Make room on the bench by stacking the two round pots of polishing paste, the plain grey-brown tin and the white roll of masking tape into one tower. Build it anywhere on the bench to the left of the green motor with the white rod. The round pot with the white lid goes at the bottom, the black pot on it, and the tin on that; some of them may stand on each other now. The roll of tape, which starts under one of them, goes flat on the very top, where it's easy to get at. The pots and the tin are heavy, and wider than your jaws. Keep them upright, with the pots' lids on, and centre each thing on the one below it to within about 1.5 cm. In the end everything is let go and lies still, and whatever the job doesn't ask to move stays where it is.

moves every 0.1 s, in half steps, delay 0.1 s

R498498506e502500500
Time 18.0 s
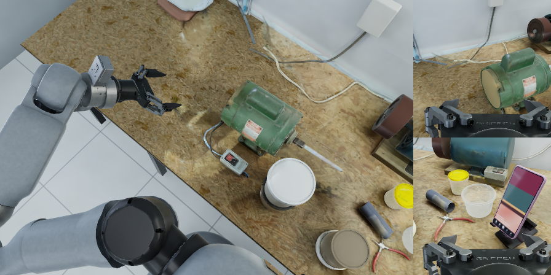C569 R655721211525556579595501469102e552690124 L482684354575557534543498410102e390648246

R498494524504496498500e510504503
R494488553508490497500e523508506
R490480581510484495500e535512509
R484472604513480493500e545514511
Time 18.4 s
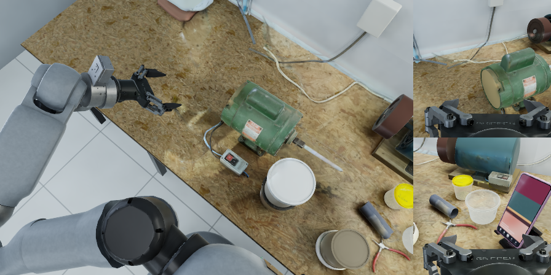C569 R654720218522553582596501473102e555690125 L482684354575557534543498410102e390648246

R474462622515476493500e553514514
R463456635517472493500e562514517
R451446644519470490500e570512521
R437442647521468490500e574510522
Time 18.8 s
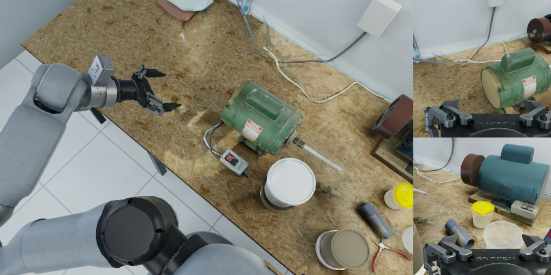C569 R648712243510543590599498490102e566693128 L482684354575557534543498410102e390648246

R421436649521466490500e582506526
R409434642519464490500e589500529
R396432633517462491500e593494531
R387436619517462493500e593486531
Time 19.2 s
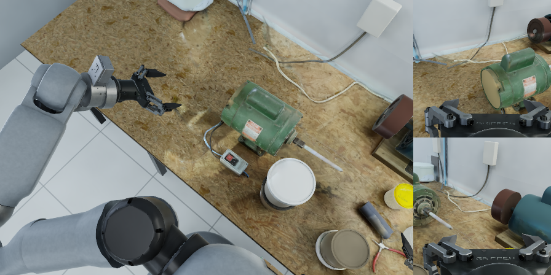C569 R632699272490529595599492513102e582693133 L482684354575557534543498410102e390648246

R378440602515464493500e593478529
R374452584511466493500e588470527
R373460566510466495500e588462527
R380472550506468498500e584454525
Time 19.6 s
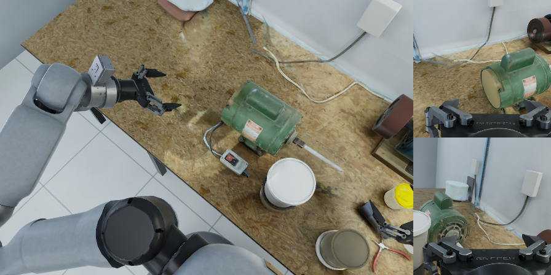C569 R608687292468520593593485535102e600689138 L482684354575557534543498410102e390648246

R388486533502472498500e578448522
R397496520500476500500e572444516
R408506507498480500500e563440513
R423516496494484500500e557436508
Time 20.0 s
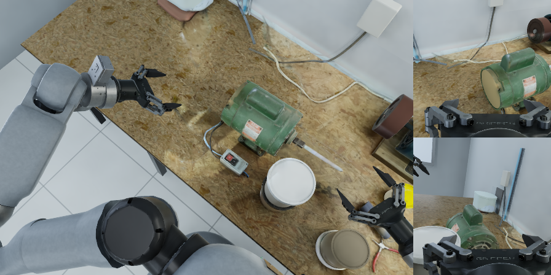C569 R586684298452518586585484550102e616678143 L482684354575557534543498410102e390648246

R437522487492488503500e548434504
R452526482490492503500e540434501
R466530479488496503500e534436497
R478530478488500503500e528440496
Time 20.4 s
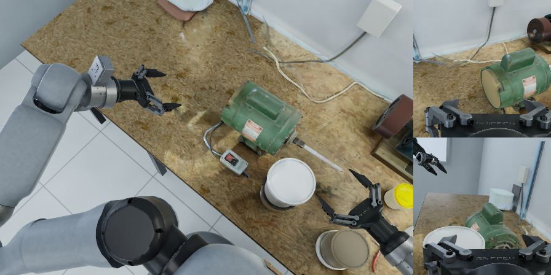C569 R575688296446521582582489557102e625666143 L482684354575557534543498410102e390648246

R486530475488502505500e519444492
R494530476490504505500e515448491
R502528478490506503500e511454491
R504524478490506503500e507460489
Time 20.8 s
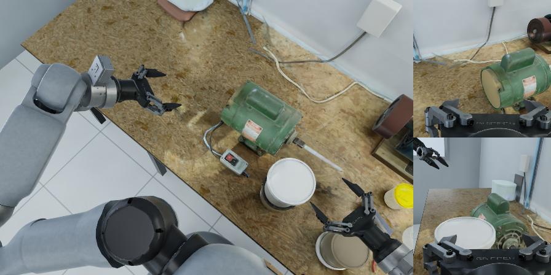C569 R573694292448526581583496555102e629655142 L482684354575557534543498410102e390648246

R507518481492506503500e503466492
R507516485494504502500e504474494
R505510490496504502500e502482494
R504506494e500490496
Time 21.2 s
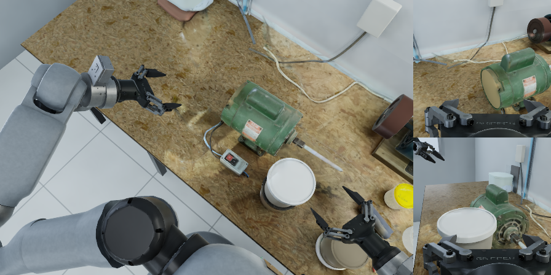C569 R575698288450529582585501552102e630649141 L482684354575557534543498410102e390648246

Re500496498
hold
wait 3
L520508494500506500500e499498510
L572526474502522502500e493492541
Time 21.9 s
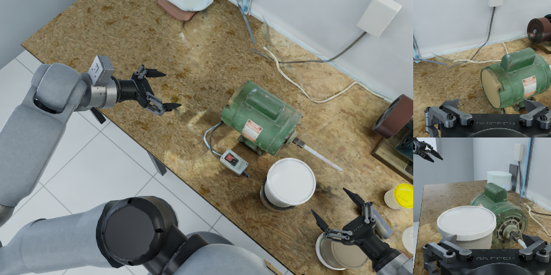C569 R575699288451529582586501551102e630648140 L482684354575557534542498409102e390648247

L638550439504542502500e490486579
L680564392504560500500e492480607
L689566347502568496500e500474624
L670558318500568494500e510472626
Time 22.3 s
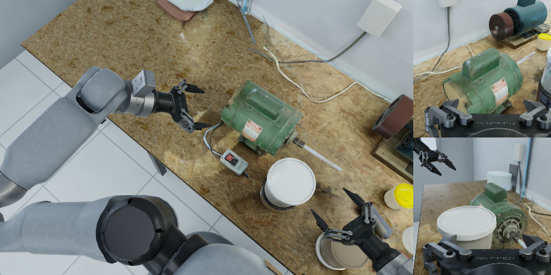C569 R575699288451529582586501551102e630648140 L510694339582556511512502401102e389645263

L633546309495560492500e517474615
L591528332495548490500e519478591
L549516388496530494500e515486557
L518506450498512498500e506494524
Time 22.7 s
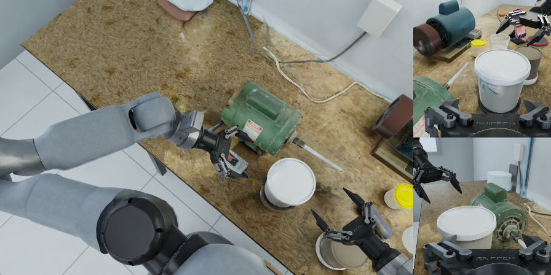C569 R575699288451529582586501551102e630648140 L534702306583551478474501403102e391640283

L503500490
hold
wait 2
R492508499502500502500 L506506498
R486518497 L512510495
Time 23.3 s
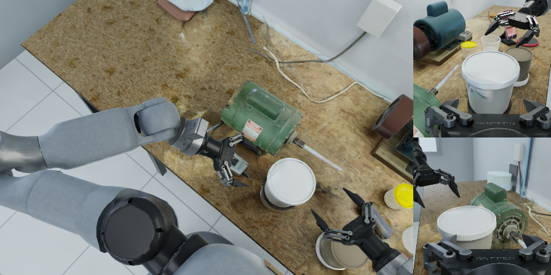C569 R575699288451529582586501551102e630648140 L536702302583551475471501404102e392640286

R479528494502500504500 L515514491
R482526495 L517512491
R481530493502500504500 L517512491498502498500
R482526495504500504500 L515512491
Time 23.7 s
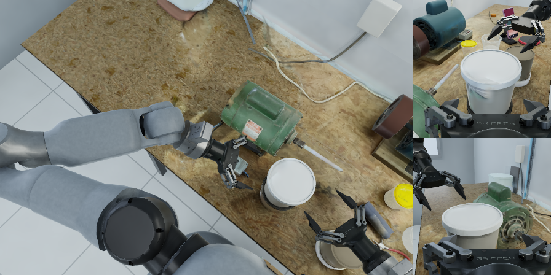C569 R571702287450526583586501551102e630650141 L539705301583551475471500404102e394639290

R481530493 L514516495
R484524495502500502500 L514512495
R484522497504500504500 L516512495
R482526499 L518514495
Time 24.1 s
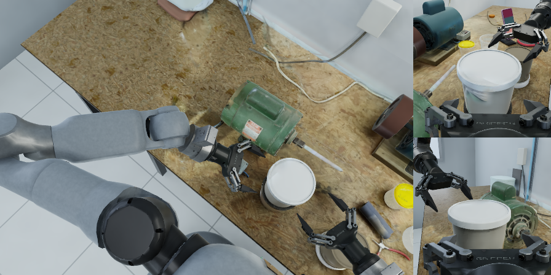C569 R568706286450522584586501551102e629653141 L542707299583550474470500404102e396637296

R480528500502500502500 L518514495500500498500
R482524499 L516514495
R490518499 L508510497
R490512505500500502500 L510508497
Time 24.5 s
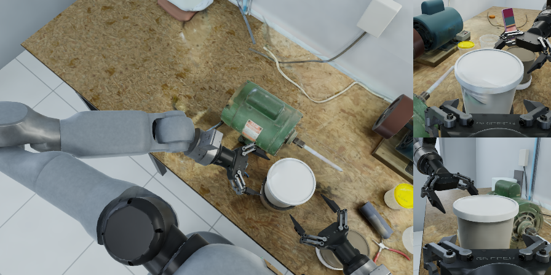C569 R564710286450520584586501551102e629657143 L545710298583549474470500404102e399636301

R489510511 L516510497
R489512511 L514510495
R491510511 L512510497
R493510513 L514508499
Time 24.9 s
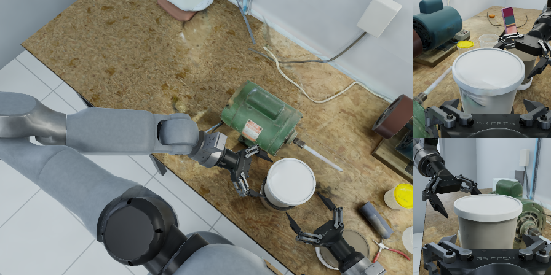C569 R562712288449519584586501551102e629660145 L547712297583549474471500404102e401634306

R493508513 L512508497
R495506510 L510508497
R495506510 L510508497
R495506510 L510508497
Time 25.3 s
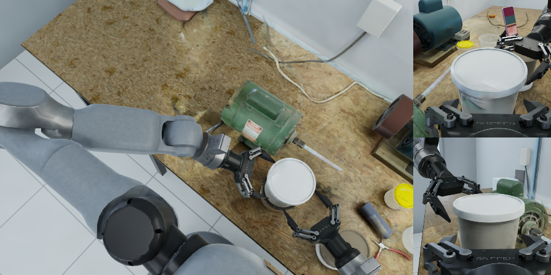C569 R561712290449519584586502551102e629662146 L550713296583549475471500404102e405633311

R497506510 L508508497
R497506508 L506508500
R497506508 L506506500
R495506508 L508506497
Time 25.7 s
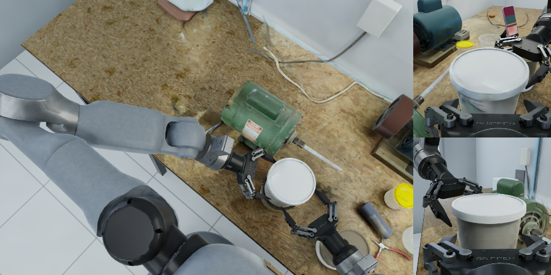C569 R560713292449519584586502551102e629664148 L552714296583549474470501404102e407632314

R497506510 L508508497
R497506508 L508508497
R497506508 L506508498
R495506508 L508508497
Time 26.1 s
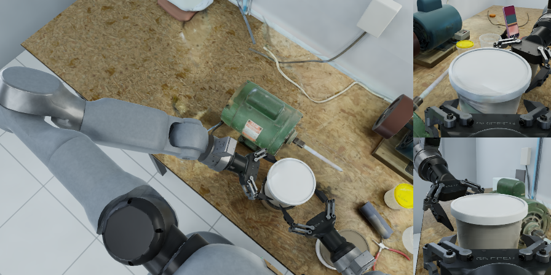C569 R559713293449519584586502551102e629666149 L553715296583549475471501404102e410630317

R497504510 L508508497
R498504506 L504506496
R500504504 L500502496
R502504502 L498502496
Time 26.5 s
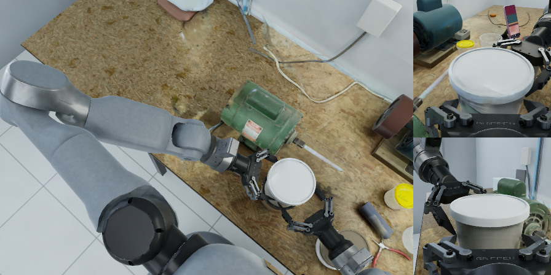C569 R558714295449519584586502551102e628667151 L555716296584549475471501404102e412629320

R502504500 L498502496
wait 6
R498500502502500500460 L500500498500500500460
R498500502502500500460 L502500498500500500460
R498500504500500502460 L504500496498500500460
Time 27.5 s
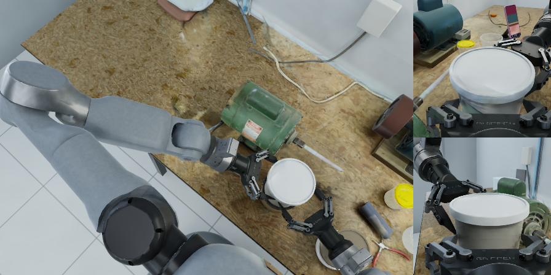C569 R558714295449519584586501551099e628668151 L554716296584549475471501404099e412630320

R498500504500500500460 L504500494498500500460
R496488506500500500460 L506488494500502500460
R494476506 L506476494
R494464506 L508464493
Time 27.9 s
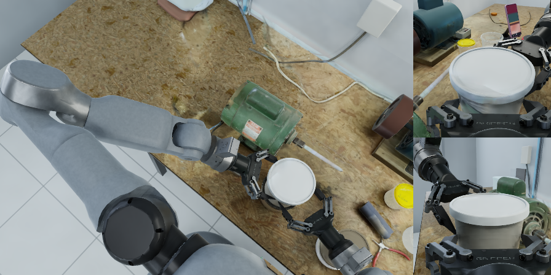C569 R558714295449520584586502551098e629667151 L554716296583550475471500404099e412630320

R496456506 L509456491
R499450508 L511452491
R497452508 L511452491
R497464508 L511464491
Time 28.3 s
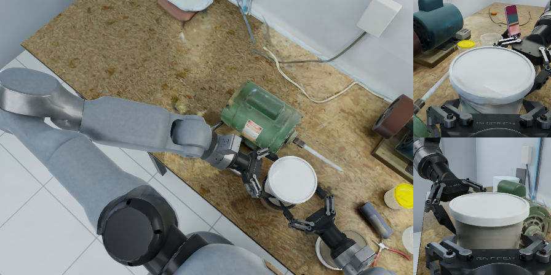C569 R558710295449521584586503551098e629666150 L554711296582551475471500404098e409631316

R496474506 L511474491
R496480504 L511480489
R494480504 L511480489
R494480506 L509480489
R494480506 L509480489
R494480506 L509480489
R494480506 L509480489
R494480506 L509480489
R494480506 L509480489
R494480506 L511480489
R494480506 L511480489
R494480506 L509480489
R494480506 L509480489
R494480506 L509480489
R492468507 L509470489
R491458507 L507458491
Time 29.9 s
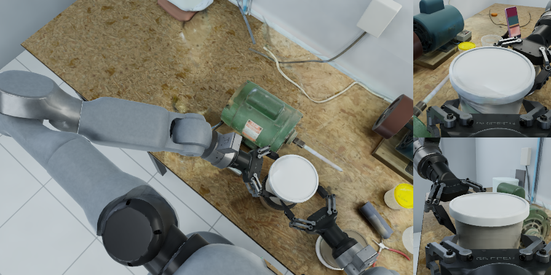C569 R558708295450522584586502551098e629665150 L554710297582551476472500404098e408632315

R483460513506498502490 L498460496
R473470516506498502490 L488470501500500494490
R467478519 L482478501
R467478519 L482480501
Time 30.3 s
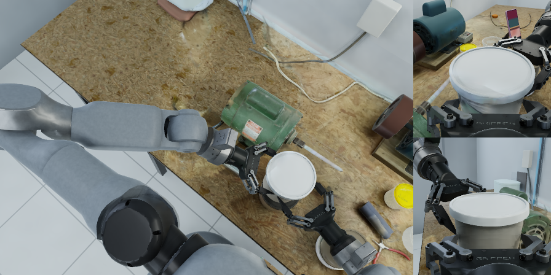C569 R555705297449521584586502552098e630667152 L551707298583551476472500404098e403634309

R467480519 L484480501
R471480516 L486480501
R469480516 L486480501
R467480519 L484482501
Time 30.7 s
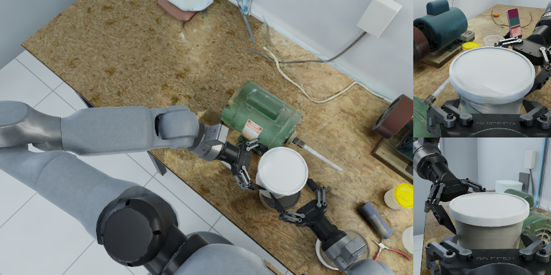C569 R550704300449521584586502551098e629671156 L546706301583551477473500404098e398637301

R467482519 L482484501
R467482519 L482482501
R467482519 L484482501
R467482519 L484482501
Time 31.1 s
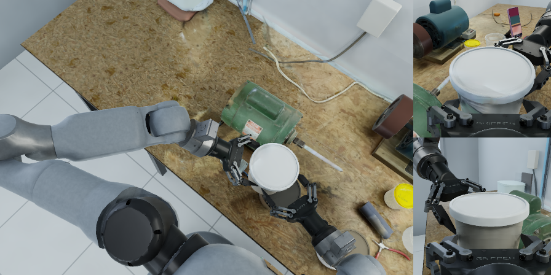C569 R544704302449521584586502552098e628675160 L541706304583551477473500404098e395639294

R467482517 L484482501
R471482516 L486482499
R471484516 L486484499
R469486516504498502490 L486486499
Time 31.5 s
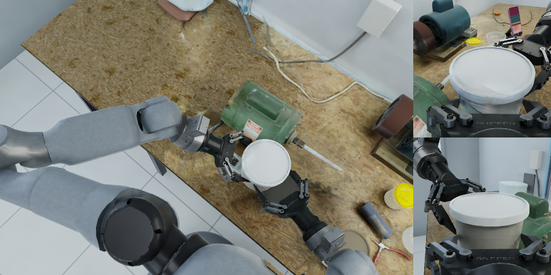C569 R539704305449521584586502552098e627679164 L536706306583551477473500404098e393640288

R469488516 L484488501498502496490
R469488518 L484488501
R467488519 L484488501
R467490519 L484490501500502494490
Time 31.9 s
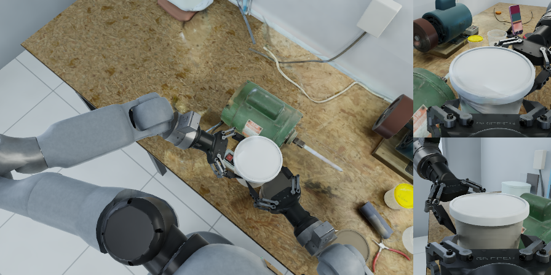C569 R534705308449521583585502552098e625683169 L530707309583551477474500404098e392641283

R469490516 L484490501500502494490
R471488516 L486488499
R471488516 L488488499
R471490516 L486490501
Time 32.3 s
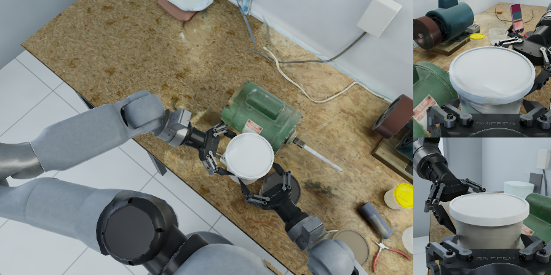C569 R529706310449521583585502552098e623687173 L525708311583551478474500403098e390641279

R469492516 L484492501
R469492518 L484492501
R469494518 L484494501
R471492518504498502490 L486492501
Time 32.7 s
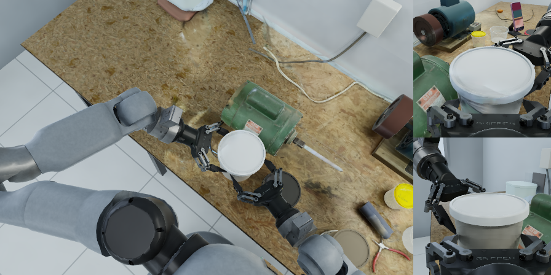C569 R524707313448521583585502552098e620691178 L520709314583551478474500403098e390641277

R471492516 L486492501
R473492514 L488492499
R471494514 L488494499
R471494516 L486494499
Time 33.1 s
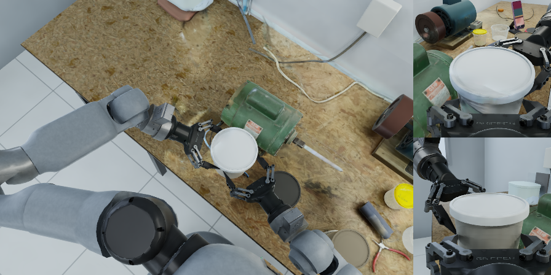C569 R519708315448520583585502553098e618694182 L516710316583551478474500403098e389641275

R469494516 L484494499
R469494516 L484494499500502496490
R469496516 L484494501
R471494518502498502490 L486494501
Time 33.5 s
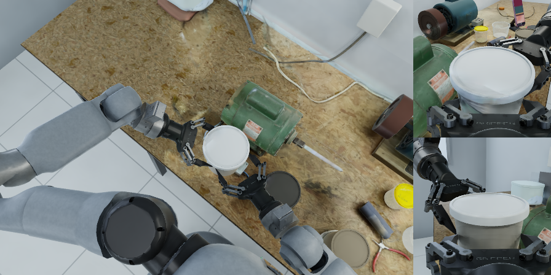C569 R514710317448520583585502553098e615697186 L510712319583551478475500403098e389641273

R471494518 L486494503
R475494516 L490494501500502494490
R473494516 L488494499
R471494518 L486494501
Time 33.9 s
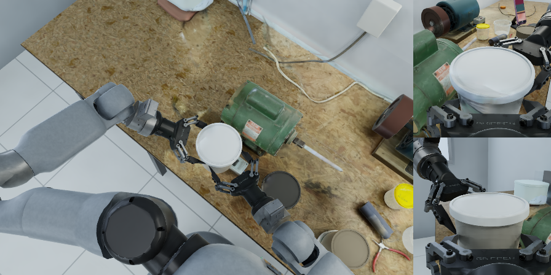C569 R509712320447521582584502554098e612700190 L505714321584551479476500403098e389641271

R471494518 L486494503
R472492520 L488492503
R471492518504498502490 L486494503
R471494518 L486494503500502496490
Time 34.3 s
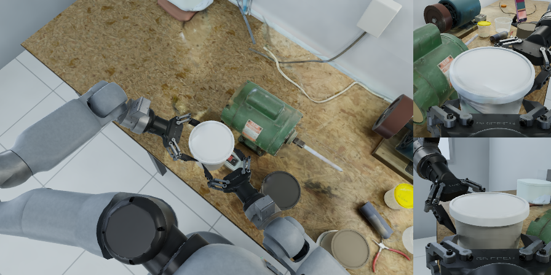C569 R504714323447521582584502554098e608702194 L500715324584551479476500403098e389641271

R471494518 L486494501
R473492518 L490492501
R475494518 L490494501
R473496518502498502490 L490496501500502494490
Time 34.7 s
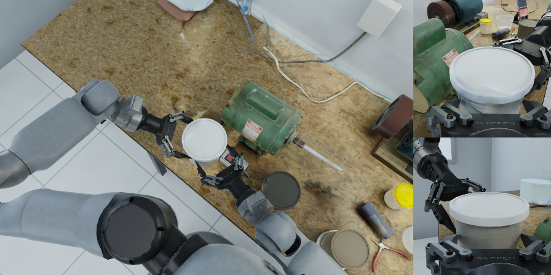C569 R499715325446521582584502555098e605704198 L495717326583551480477500403098e389641270

R473496518 L488498503
R473496520 L488496503
R473496520 L488496503
R473496520 L488498503500502496490
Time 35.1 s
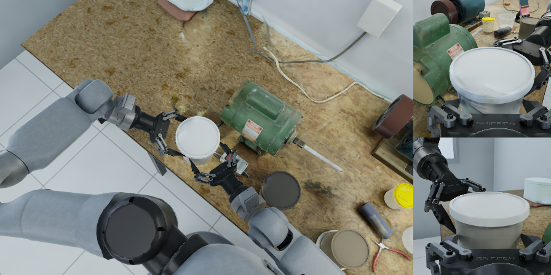C569 R494717328445521581583502556098e601705202 L490719329584551481478500403098e389641270

R473496520504498502490 L488498503
R475496518 L492496503
R477496518 L492498503e501488514
R477498520 L492500503e501486516
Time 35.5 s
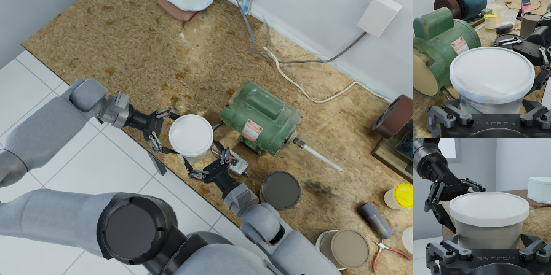C569 R490719330444520580582502557098e598706205 L486721331584551482479500402098e389641270

R475502520 L490504503500502496490
R475502518 L492504501
R477500518502498502490e488498525 L494502500
R481496520e490498525 L496498502
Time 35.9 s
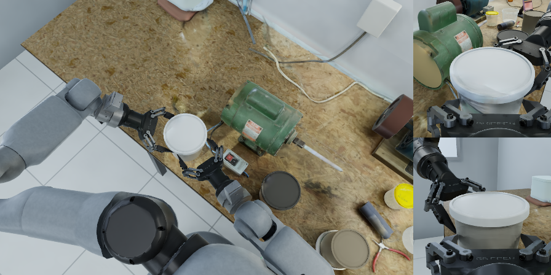C569 R485722332443521580582502557098e594707208 L481724333584551482479500402098e389640272

R483494517 L500496502e501488518
R483496515 L500498498500502496490e501484518
R485496513 L500498498
R485494513 L502496498
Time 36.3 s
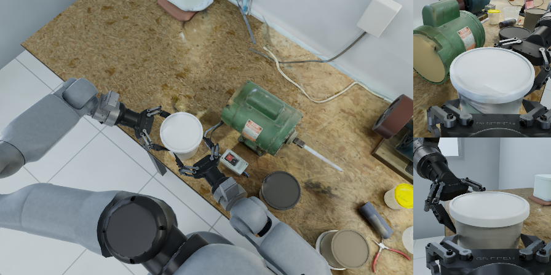C569 R482724334443521579581502558098e593707211 L478726335584551483480500402098e389638275

R493490513 L510492495500504494490
R493490511 L510492495500504494490
R493492513 L510494495500504496490
R493492513 L508496495
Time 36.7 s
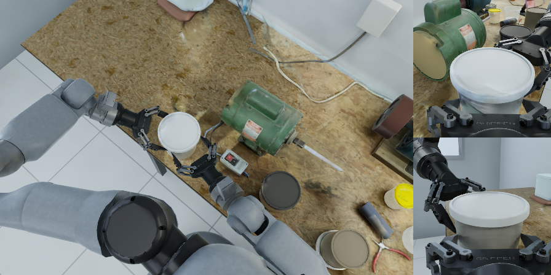C569 R480725335443521579581502558098e591708212 L477727336584551483481500402098e389638276

R493492513 L508496495e503490514
R493492513 L510496495500504494490e503490516
R493494511 L508496495
R493494511 L508496493
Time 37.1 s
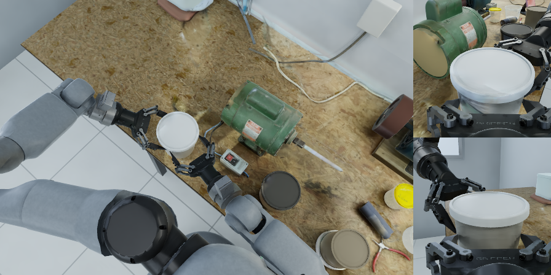C569 R479727336443521579581502558098e590708213 L475728337585551483481500402098e390637277

R493492513e497496514 L508496495
R495490510e499496514 L512492495
R497490510504500502490 L514492495
R497492510 L514494495
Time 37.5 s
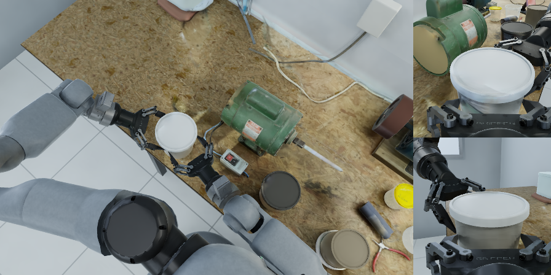C569 R478728336443521579581502558098e589708214 L474730337585551483481500402098e390637278

R497494510 L511498493
R495496510 L511498493
R497494510 L511496493
R499490508 L513492493
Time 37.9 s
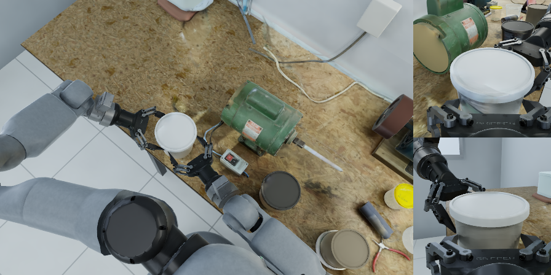C569 R477730337442520579581502558098e589708215 L474731338585550483481500402098e390637279

R499486508 L515490491
R499486508 L515490491
R499486508 L515490491
R499486508 L515490491
R499486508 L515490491
R499486508 L515490491
R499486508 L515488491
R499486508 L515488491
R499486508 L515488491
R499486508 L515488491
R499486508 L515488491
R499486508 L515488491
R501492508 L515496493
R502500506 L515504493
R502504506 L515506491
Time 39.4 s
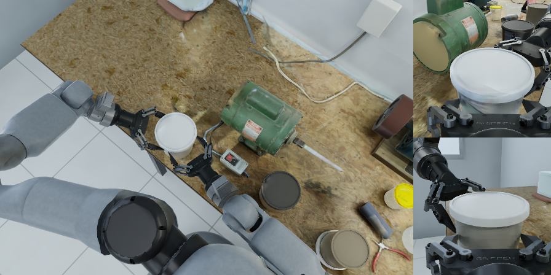C569 R478731337442520579581502558098e589708215 L474732338585550483481500402098e390638280

R502502504 L513506491
R502500506 L513504493
R502500506 L513502493
R502498506 L511502493e500514496
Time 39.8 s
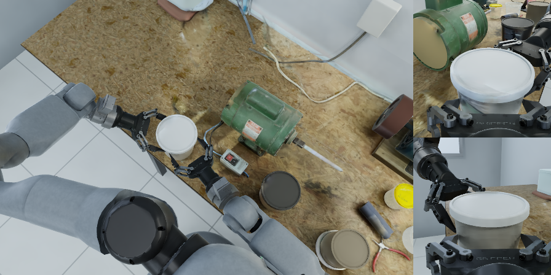C569 R478734337442520579581502558098e589708214 L474735338585550483481500402098e391638282

R502498506 L511502493e500516494
R500494506 L509498493
R500494506 L509498493
R500496506 L509500493
